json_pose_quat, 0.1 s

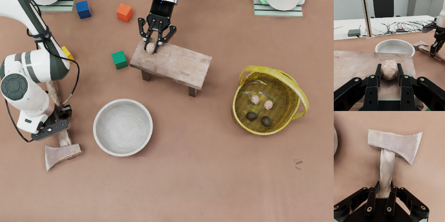R 597 -374 19, -1 -3 -100, 44 -90 3, 39. L 380 -25 208, 93 -24 -29, -25 -97 0, 32. Camera 873 49 1033, -31 -2 -95, -3 100 -1
{"right": {"position": [0.597, -0.374, 0.019], "rotation": [0.015, 0.974, 0.228, -0.006], "gripper": 0.039}, "left": {"position": [0.380, -0.025, 0.208], "rotation": [0.077, 0.796, -0.100, 0.593], "gripper": 0.032}}

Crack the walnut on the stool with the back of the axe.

{"right": {"position": [0.595, -0.374, 0.015], "gripper": 0.000}, "left": {"position": [0.378, -0.024, 0.204], "rotation": [0.078, 0.799, -0.102, 0.587], "gripper": 0.000}}
